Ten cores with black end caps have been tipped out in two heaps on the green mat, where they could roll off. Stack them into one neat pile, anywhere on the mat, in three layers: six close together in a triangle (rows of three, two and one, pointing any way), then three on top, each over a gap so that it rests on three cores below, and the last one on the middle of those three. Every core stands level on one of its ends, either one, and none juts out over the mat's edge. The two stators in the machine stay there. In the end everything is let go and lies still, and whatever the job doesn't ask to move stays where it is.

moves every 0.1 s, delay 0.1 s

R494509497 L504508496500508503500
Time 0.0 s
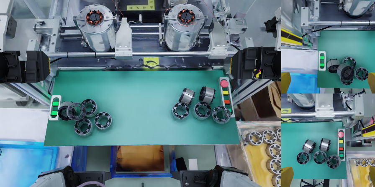C570 R572605312499588548600501499094 L432601312497587550600503500094

R488519495 L509516492499516506500
R481527493501500499495 L511523489500521508500
R479527491502501499495 L514523487502524510500
R485520491502503500500 L513517489502521508500
R486522492501507500500 L513517490502520507500
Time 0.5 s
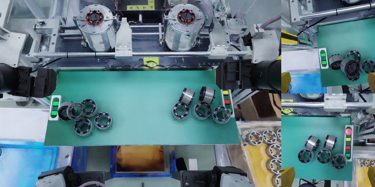C570 R564617310497589545600501504090 L435611308499588547598511482094

R484525493500510501500 L513518491502519507500
R481530491498513501500 L514523489501520507500
R489520494499512501500 L511514492501515505500
R490520495499514501494 L511514493502516506495
R487522496500515501494 L512517493502518506495
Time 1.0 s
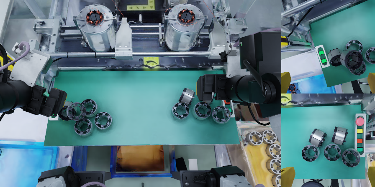C570 R557629307500591541600501496087 L438619304501588547592517465092

R485525494499515501500 L512520490501518507500
R485527494498518501500 L511521490501520508500
R484528495498520502500 L511522491501522509500
R489521498499517501500 L509516493501518508500
R490523499497518501495 L508515494501520508500
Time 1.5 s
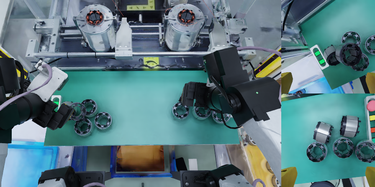C570 R549641303505594534598502483084 L443629300504589545581524446090

R488524500497519501495 L508516494502522510500
R485527499496520502494 L508519492501525511495
R486526498496521502500 L508519493501526512495
R487523499496522502500 L507517494502527512500
R488522499496522502500 L507516494502527512500
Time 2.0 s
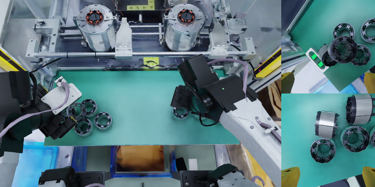C570 R542652302509596525593501464077 L446637297506590544561531427085

R490521499496522502500 L507515494501527512500
R492518499496521502500 L507514496501526512500
R494513500498516502500 L505510498501520509500
R494511500499513502500 L503508499501516507500
R494509500499510502500 L503507499502512506500
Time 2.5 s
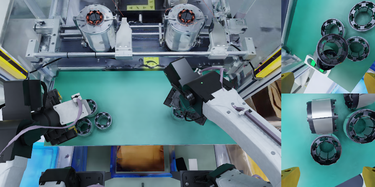C570 R539658301513598517584499446077 L448642294507591541537536414085

R494510499498508502500 L504507499501511505500
R494509499498507502500 L503505499501508504500
R495509500499505502500 L502504502502506503500
R496510500500503501500 L502506503502504502500
R497510500 L502506503502503501500
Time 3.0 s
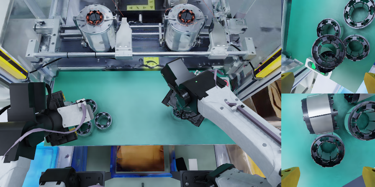C570 R538662301513598514580498440077 L449645294507591541529538412085

R498509499 L502505502501503501500
R498505500 L502502502501503501500
R498503500 L502501502501503501500
R498502501 L502501502501503501500
R498502501 L501501501501503501500
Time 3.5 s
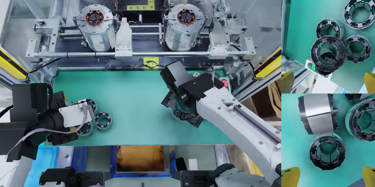C570 R538663300513598514580498440077 L449646295507591541529538412085

R498502501
R499502500
hold
hold
hold
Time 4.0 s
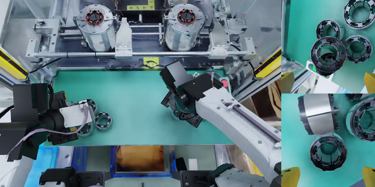C570 R538664300513598514579498439077 L449646295507591541526538411085

hold
L502511505500500499500
L504523509499501498500
L505530509497501498500
L505532508496500498500
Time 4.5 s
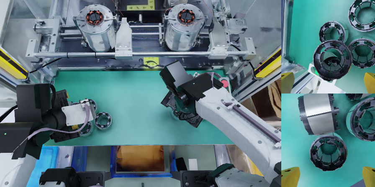C570 R538664300513598514579498439077 L449651298507590544525541412085

L505526507497500498500
L504522505498499498500
L502514503
L502510501498498498500
L501500503500498498500
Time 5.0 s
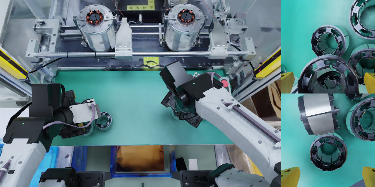C570 R538664300513598514579498439077 L451660301508590542523539411085

L501493505503498498500
L501493504503498498460
L500493504502498499460
L500495503501498498460
L500494503502498499460
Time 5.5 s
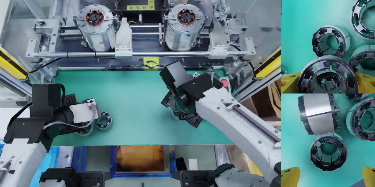C570 R538664300513598514579498439077 L451660301508590543523540411060

L500495503501498499460
L500495503501498499460
L501481505502498499490
L502468507503498499490
L516464515505499499490
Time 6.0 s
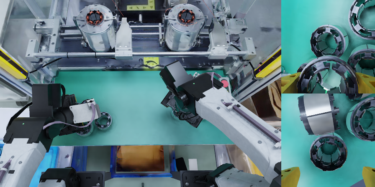C570 R538664300513598514579498439077 L451658300508591540525537410060

L528466523507499499490
L527476519504498498490
L526487519501494496490
L529492521500492494490
L532493522500491493490
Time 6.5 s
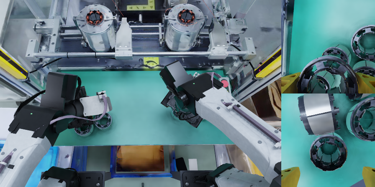C570 R538664300513598514579498439077 L463653305512591541524537410060

L535493524500490491490
L536494525500490490490
L529493523501491491490
L530494521500491490490
L534494522499491489490
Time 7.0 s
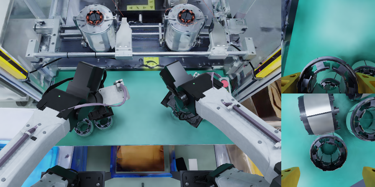C570 R538664300513598514579498439077 L475655311517591538534531411060

L539496524499491487490
L540496522498491485490
L537497519497492484490
L536496517497492484490
L533497516496492484490
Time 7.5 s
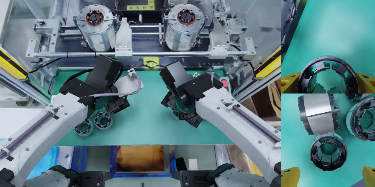C570 R538664300513598514579498439077 L488658317526590536546521414060

L531497515496493484490
L527500513495493485490
L524503510495493485490
L518505507495494488490
L513506505496496490490
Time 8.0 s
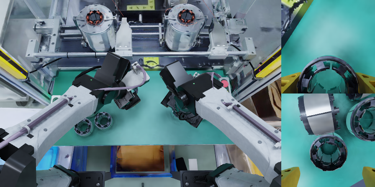C570 R538664300513598514579498439077 L495662321536587533557508418060

L507508501496497493490
L504507500497498495490
L501509498497499497490
L499510498497500498490
L498511498497500498490
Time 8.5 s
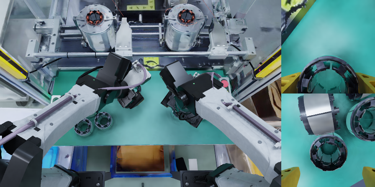C570 R538664300513598514579498439077 L497664321539586532559504419060

L498512498
L497511499
L497508499
L497505500
L498503501
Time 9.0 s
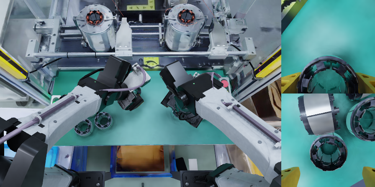C570 R538664300513598514579498439077 L497667321539587531559502419060

L498502501
L498502501
L498502501
L498503501
L499502500
hold
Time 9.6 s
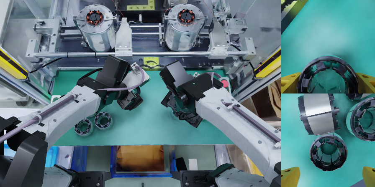C570 R538664300513598514579498439077 L496668321540586530559501420060

hold
hold
hold
R502508503500501501500 L498505501500499502490
R504516506500502501500 L497510501499499503490
R505523504 L496514501499499503490
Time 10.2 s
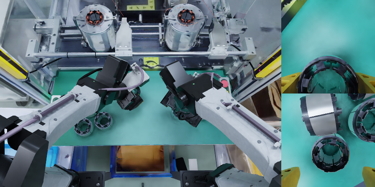C570 R537666302511598516579501439077 L496668321540587530559500419060

R507525503 L495515501499498504490
R506521502 L495512502500498504490
R506517502 L495508502500498504490
R505511501 L496505502500499503490
R505508501 L496503502
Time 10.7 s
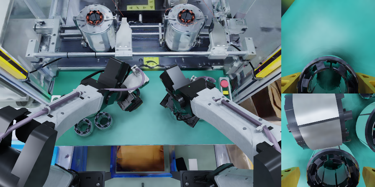C570 R538674303512598514579500438077 L496673321538588528560500420060

R501501503501500501500 L498501502
R497495505503499501500 L499500501501500501490
R498495505502499501460 L499500501501500501517
R499495504502499501460 L499500501501499501517
R498494506503500501460 L499500501501500501515
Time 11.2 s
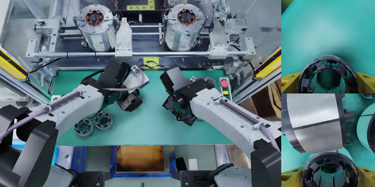C570 R538675303512598514579500438060 L496673321539588529560500420076

R498495505502500501460 L498501499
R499495505502500501460 L498501499
R499495505 L498501499
R497482507504498502490 L499483504503500500500
R494469508505497503490 L501465509505500499500
R493463508506490502490 L493455504506502499500
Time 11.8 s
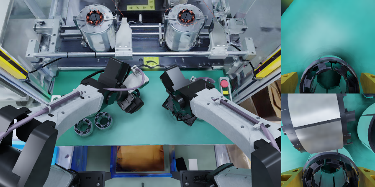C570 R538674302512598513579499439060 L495672319537589526560499420076

R492461510507483502490 L488448503508505498500
R493470509506484502490 L489461501507505499500
R490472506505481501490 L489471497506510499500
R488470504504478501490 L488477493504513500500
R482468506505475501490 L484477490504516501500
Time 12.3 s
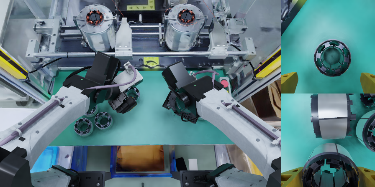C570 R537665302508598517590500455060 L488661317537589527556502417076

R477469508506473502490 L485477489505518500500
R475475508505472501490 L486479490505519500500
R475480507504472501490 L486480491505520500500
R476485508503473500490 L487482492505520500500
R476490508503473500490 L488481494506520500500
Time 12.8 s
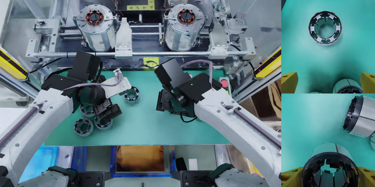C570 R529659304500598521599502487060 L479658310538591518539502408076

R477495507501473499490 L489481495506520500500
R477499506501473499490 L489482495506520500500
R477499507501472500490 L490483496506520500500
R478500507501472500490 L490485496506519500500
R479500507501472501490 L491486497506519500500
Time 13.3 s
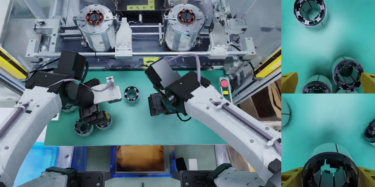C570 R523662304497598518599500517060 L473656305537592510522502402076

R479501507501472501490 L491487497505519500500
R481500506501472501490 L491488497504519500500
R481500506501472501490 L492490498504519500500
R481499507502472502490 L493493497503519500500
R481499509502471502490 L494497496502519501500
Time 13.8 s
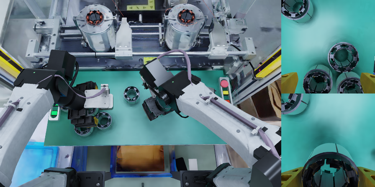C570 R518666304493599514586499550060 L467654301536593503499503400076

R482499509502471502490 L494500496501519501500
R482499509502471503490 L494502495501518502500
R483498509502471503490 L496505497501516502500
R484498509502471503490 L499507497500513502500
R487496509502479503490 L500506498499509501500
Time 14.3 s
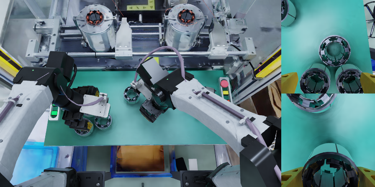C570 R515668306489599510564500576060 L466656298534594496479503402076

R487497509502484503490 L502507497499506500500
R487498510502488504490 L503507496499504500500
R488499511502490504490 L504509494498503500500
R489499510501493503490 L505510494498503500500
R489499511501496503490 L505510494497503500500
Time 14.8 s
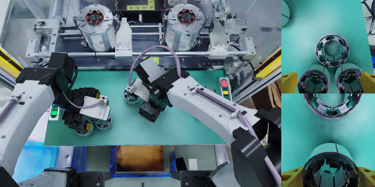C570 R513671307487599508552500586060 L466658298533594494476503403076

R489499513501498504490 L506510493497503500500
R490497511501499504490 L505509495498503500500
R492495509501499504490 L505506495498502500500
R493493508501500503490 L504504496
R493493508501500503490 L503504496
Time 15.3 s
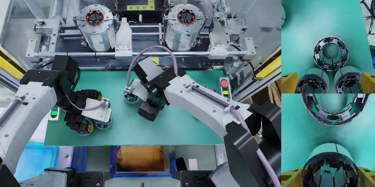C570 R512672308486599508550500587060 L466660297533594493475502403076

R493493508501500503490 L503504496
R494494508501500503490 L503504496
R495495506 L503503497
R498497503 L502502499
R499499501
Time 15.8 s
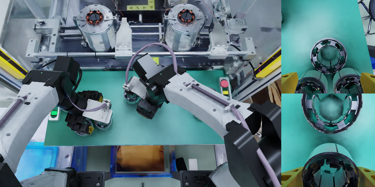C570 R510670310484598509550500587060 L467661296533594492473501404076

hold
hold
hold
R498504501 L504509500
R495507502 L508517501500500499500
R493510502500500498490 L510523497
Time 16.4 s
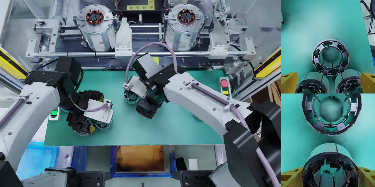C570 R510672310484598508550501587060 L468663297533594493473502404076

R492510502 L510524495498499498500
R493507502 L509520495
R494505502 L508517495498499498500
R495502501 L507510497
R496501500 L506506497
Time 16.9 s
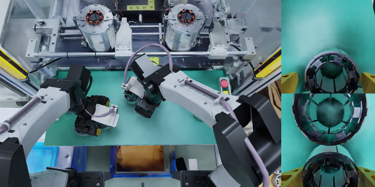C570 R509675311485599507550501587060 L471672296533594492472502404076

R498500501 L504499500
R500500502501502500490 L503495503501499499500
R500500502501502500517 L502494503501499499460
R499500501501502500517 L502494503501500499460
R499500501501501500514 L502494505502500498460
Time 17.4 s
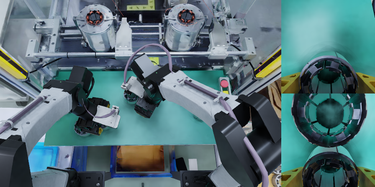C570 R508674312484598508550501587075 L471673295532594491473500404060

L502494505502500498460
R501502498 L502494505502500498460
R501502498 L502494505
R502489497501501499500 L503482509504499498490
R503475497 L504470514506498497490
R513463495503499498500 L509462516507489497490
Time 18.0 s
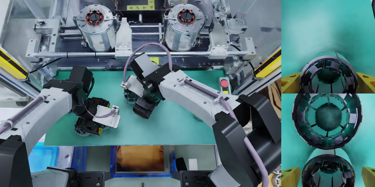C570 R509673310486599506550502587075 L471671295532594491473500404060

R520453497505496499500 L514461515507481497490
R531459497506495498500 L517469510504479497490
R539470498505494497500 L517477507501480497490
R543479494504494496500 L516482507500481497490
R533489492502494496500 L512484507501486497490
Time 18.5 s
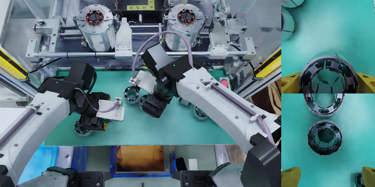C570 R519658310485598510549499587075 L476663297535594500492503400060

R536495488501493495500 L512484509502486498490
R542500484499493494500 L513485511503485498490
R550499482499493493500 L516484512504484497490
R535499485500493495500 L511485512504487498490
R535500486500492494500 L512486510504485498490
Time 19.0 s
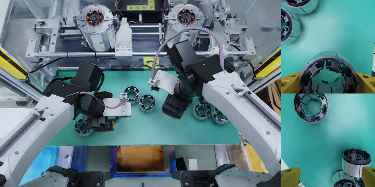C570 R533654308487598512545495589075 L481661298536593504508501400060

R540502483499492494500 L514487510504484498490
R542502482499493494500 L515487510504484498490
R543501482500491493500 L515489507502481498490
R544502482499490493500 L516491507502478498490
R535504483498491493500 L512491507502482498490
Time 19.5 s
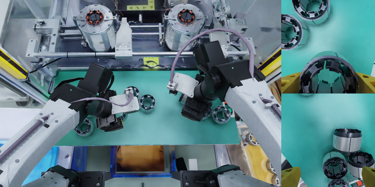C570 R547652305490599513542492591075 L487659299536593512525503403060

R533505483498490493500 L511493506501480499490
R534505482498490493500 L511496506500478500490
R539504481498490493500 L514497507501475499490
R537504481498489492500 L513499507500473499490
R533507482498488492500 L509503507499472500490
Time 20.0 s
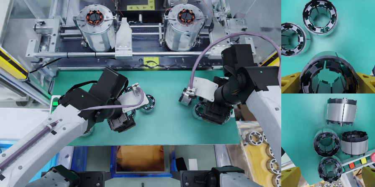C570 R561651303495599515535488593075 L493658300534592519547501411060

R530509482497488492500 L506508506498472502490
R527511483496488493500 L502512507498472502490
R524512485496489493500 L500513507499472503490
R517511486496491495500 L497509506500478503490
R512513489496492495500 L494511506500484503490
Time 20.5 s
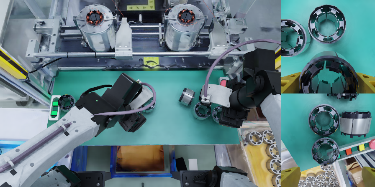C570 R570652300499599514526487596075 L496662300527593523570497429060

R509516490496494496500 L493511507501488503490
R507518490496495497500 L493512507501490503490
R506516489495496497500 L493509505501493503490
R504516489495497498500 L493508506502495503490
R503517489494498498500 L493507506502496502490
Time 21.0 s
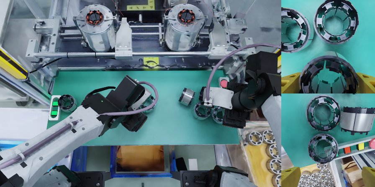C570 R572654301500599515521485597075 L496665301524594524576497435060

R503519489494499499500 L493509506502496503490
R503520489494499499500 L492510506502497503490
R503518489494499499500 L493508506502497503490
R502515488494499499500 L493505505502497503490
R502512488494499499500 L493503506502497503490
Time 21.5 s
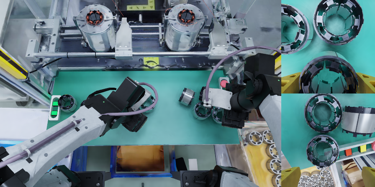C570 R573658301500599514521486597075 L495668301524594523576497436060

R502511489495499499500 L493502506503497502490
R502511489495499499500 L493502506503497502490
R502511489495499499500 L493502506503497502490
R502509491496499498500 L494501505502498502490
R501505494497499499500 L496500504
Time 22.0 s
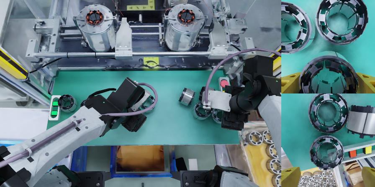C570 R573660299500599511520490597075 L494668301522594525577498437060

R501502497 L498500503
hold
hold
hold
hold
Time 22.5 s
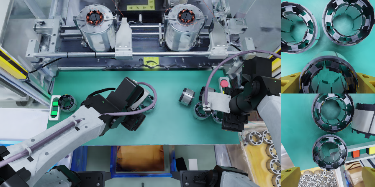C570 R573660298501600510519490598075 L494668302521594526578500437060

R499509500 L501504502
R499519501500500502500 L501507503500499500490
R499526502 L501510503
R499527502 L500512502
R498522502 L500509502
R498519501 L500507501
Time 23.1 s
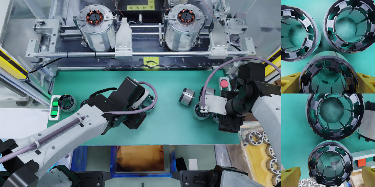C570 R573670299501600509519491598075 L495671304521594527578500438060

R498512502 L500504500
R498508502 L500502500
R500500505503500501500 L499502499
R501495508504500500500
R501494507504500500460 L499501499500500501517
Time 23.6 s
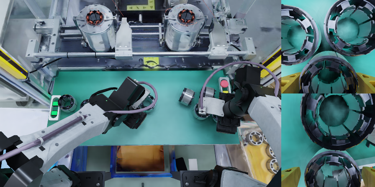C570 R574673299501600509520491598075 L495672304521594527579500438060

R500494507504500500460 L499501499500500501517
R500494506503500501460 L500501499500500501515
R499495506503500501460 L500501498
R499495506503500501460 L500501498
R499495506503500501490 L500501498
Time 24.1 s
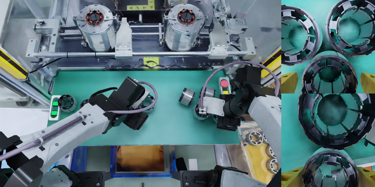C570 R574673299501600509519491598059 L494672305521594527579501438076

R501481509505500501490 L503484502501500499500
R502468512507501501490 L506466507503500497500
R503452512508504503490 L500451508503501498500
R502442513510508504490 L496440511503502498500
R489447510510509505490 L486451510502503499500
R475456507509510506490 L483465510502504499500
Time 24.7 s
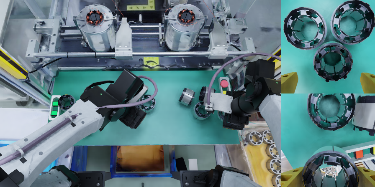C570 R575659299498599511525490596059 L490660305517596524580501440076

R467463504508510507490 L482475507501505500500
R460473504507511507490 L483479506501506500500
R456480505507512507490 L484480507501506499500
R453486503505513508490 L484481507501506499500
R467489502504512507490 L491483505502506498500
